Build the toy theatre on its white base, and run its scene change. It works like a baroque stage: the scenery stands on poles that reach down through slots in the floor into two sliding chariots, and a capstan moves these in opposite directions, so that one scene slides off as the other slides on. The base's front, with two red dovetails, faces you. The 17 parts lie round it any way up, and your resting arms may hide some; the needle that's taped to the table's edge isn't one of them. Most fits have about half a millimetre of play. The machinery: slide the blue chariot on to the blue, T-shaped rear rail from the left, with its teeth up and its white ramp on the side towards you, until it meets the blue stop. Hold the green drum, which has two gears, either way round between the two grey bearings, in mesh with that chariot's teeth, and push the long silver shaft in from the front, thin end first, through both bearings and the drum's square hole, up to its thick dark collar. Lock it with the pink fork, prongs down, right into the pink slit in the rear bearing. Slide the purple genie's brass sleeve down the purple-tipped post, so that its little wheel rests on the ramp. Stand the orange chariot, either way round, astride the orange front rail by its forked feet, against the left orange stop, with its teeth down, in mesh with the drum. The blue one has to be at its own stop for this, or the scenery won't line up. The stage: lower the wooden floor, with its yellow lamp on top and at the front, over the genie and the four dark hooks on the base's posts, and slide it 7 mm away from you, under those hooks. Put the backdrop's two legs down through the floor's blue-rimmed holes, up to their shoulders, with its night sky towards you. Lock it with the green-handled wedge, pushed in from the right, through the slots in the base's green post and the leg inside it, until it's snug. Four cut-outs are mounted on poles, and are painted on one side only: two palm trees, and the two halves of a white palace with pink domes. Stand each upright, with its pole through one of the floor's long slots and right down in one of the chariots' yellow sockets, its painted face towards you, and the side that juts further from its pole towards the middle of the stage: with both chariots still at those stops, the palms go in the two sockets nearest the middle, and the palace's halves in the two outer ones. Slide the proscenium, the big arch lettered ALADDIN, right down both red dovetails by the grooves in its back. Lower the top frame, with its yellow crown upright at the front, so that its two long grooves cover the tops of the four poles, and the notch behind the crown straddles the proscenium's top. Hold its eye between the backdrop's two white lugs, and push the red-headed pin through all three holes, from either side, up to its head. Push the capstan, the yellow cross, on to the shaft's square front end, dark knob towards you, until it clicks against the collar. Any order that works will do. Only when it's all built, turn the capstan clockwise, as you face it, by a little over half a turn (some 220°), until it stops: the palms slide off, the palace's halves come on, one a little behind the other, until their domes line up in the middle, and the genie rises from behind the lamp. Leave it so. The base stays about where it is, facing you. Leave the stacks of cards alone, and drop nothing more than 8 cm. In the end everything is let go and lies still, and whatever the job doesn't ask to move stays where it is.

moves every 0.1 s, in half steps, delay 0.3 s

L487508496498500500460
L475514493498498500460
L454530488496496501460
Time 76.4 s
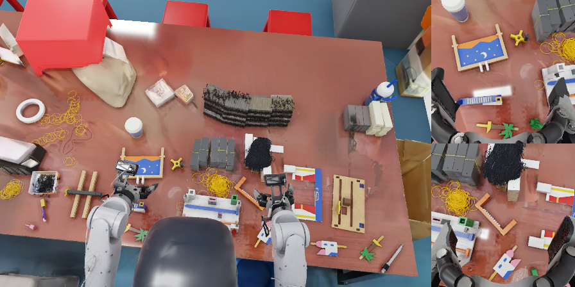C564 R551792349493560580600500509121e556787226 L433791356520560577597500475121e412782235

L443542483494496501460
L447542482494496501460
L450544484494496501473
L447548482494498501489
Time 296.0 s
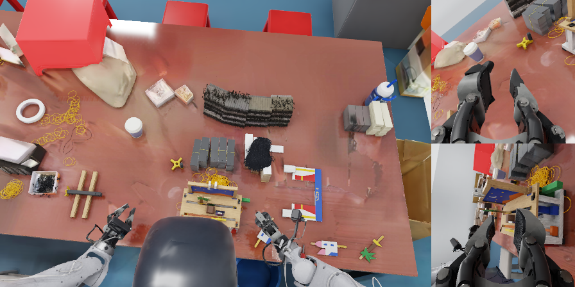C564 R540805328444518581536593504025e613735240 L423807335543509590577548458019e358738248

R520508497505498489500
R518508498505498489500
R518506498507498489500
R514504498503500494500
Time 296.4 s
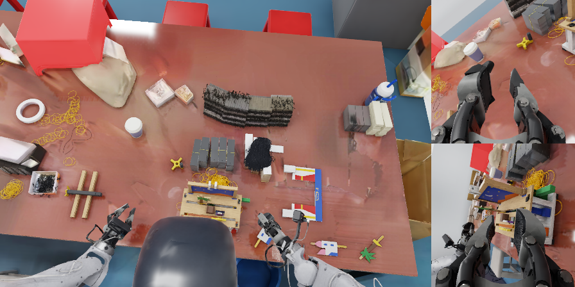C564 R542806327444518581543590510025e614735240 L423807335543509590577548458019e358738248

R508504499
R504502499
R504502499
hold
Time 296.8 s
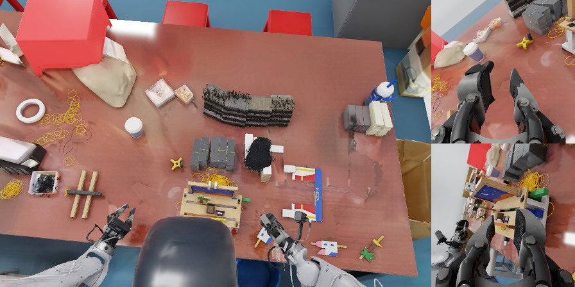C564 R544807327444518581547587513025e614734239 L423807335543509590577548458019e358738248

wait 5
R518506496508496485500
R533514490515490472500
R543518489516490468500
R543518489518490467500
R541518489518488467500
R541520489516488468500
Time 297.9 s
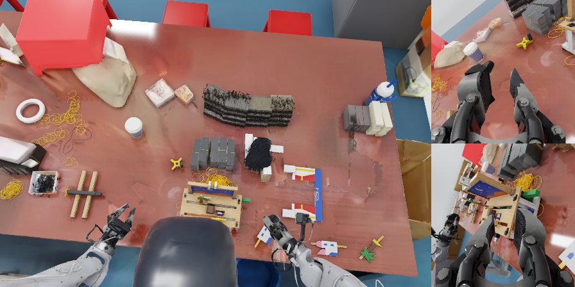C564 R547809326443520580555581519025e614733238 L423807335543509590577548458019e358738248

R541518489514488468500
R541518489514486468500
R541518491512482468500
R541518491510482466500
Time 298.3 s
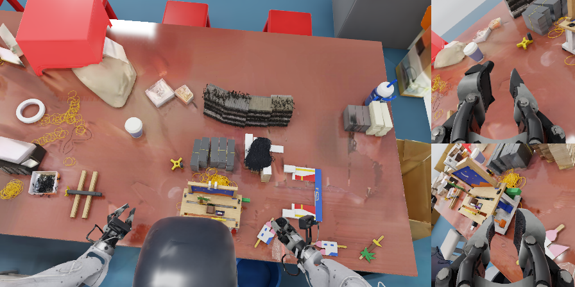C564 R556813323441524577571561536025e615731236 L423807335543509590577548458019e358738248

R541516493510482466500
R541516493510480468500
R539516493508480469500
R537516493506480469500
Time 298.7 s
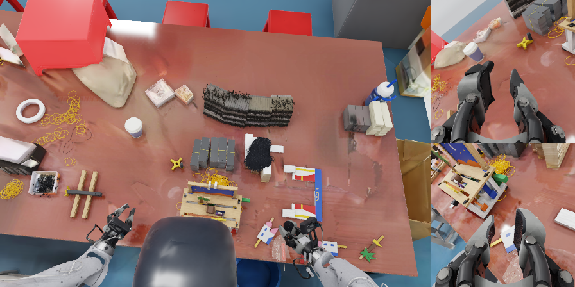C564 R563817319437532571577540550025e615729235 L423807335543509590577548458019e358738248

R536514495504480469500
R536514495500478470500
R534512496498478470500
R534510498498478468500
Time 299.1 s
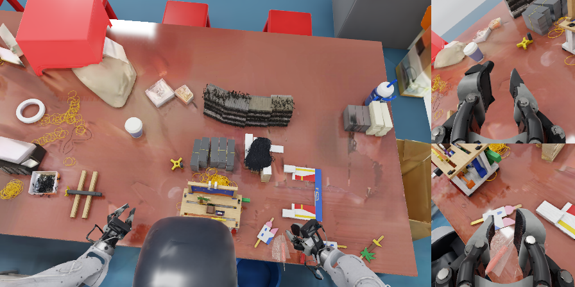C564 R571822317436544563575520563025e616728234 L423807335543509590577548458019e358738248

R532510496496478470500
R532510498496478470500
R532512498498476470500
R530512498498476470500
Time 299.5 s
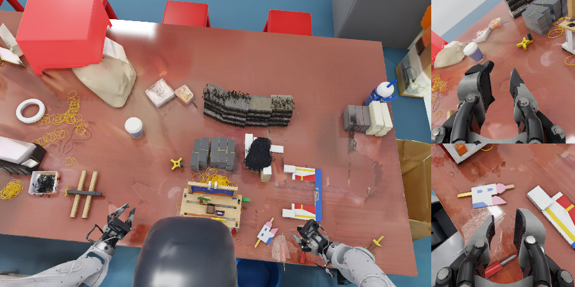C564 R577826314438560551567506574025e616726233 L423807335543509590577548458019e358738248

R530512496494478469500
R526510497492480471500
R522508499492480471500
R520510497490480471500
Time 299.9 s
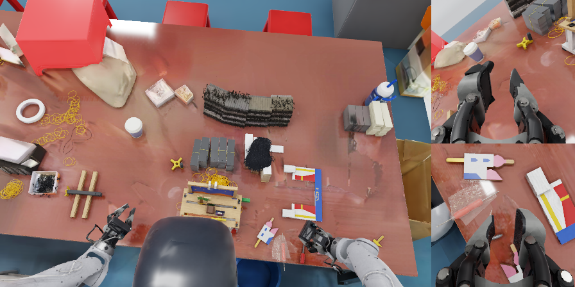C564 R584830312446575538553495584025e616725234 L423807335543509590577548458019e358738248

R514510500490478471500
R516510500490478471500
R516510500490480471500
R516510500488480469500
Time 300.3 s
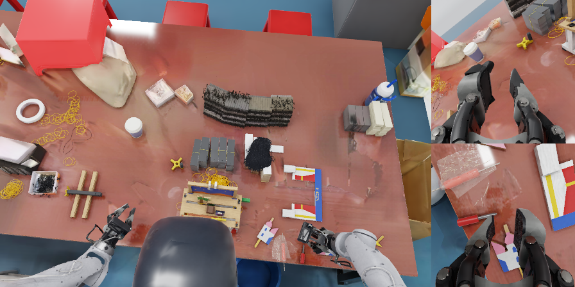C564 R590833310457586527542492591025e616725234 L423807335543509590577548458019e358738248

R512510500488480471500
R506508503491482477500
R504506503494488483500
R502506502494490485500
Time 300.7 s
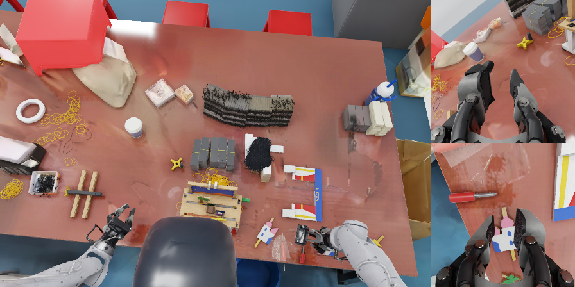C564 R595836308476596514527493596025e616726237 L423807335543509590577548458019e358738248

R502508500494490485500
R502508500494488485500
R502506500495490489500
R500504502495492491500
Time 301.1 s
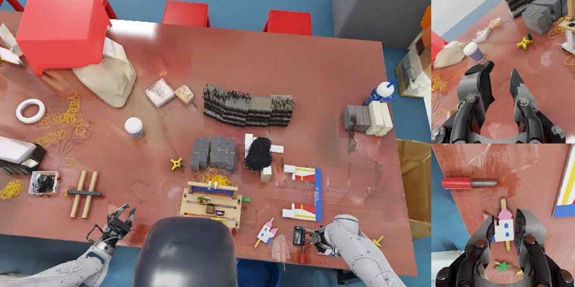C564 R599838308491599506517496599025e615728241 L423807335543509590577548458019e358738248

R502504502495494491500
R498502502497496494500
hold
hold
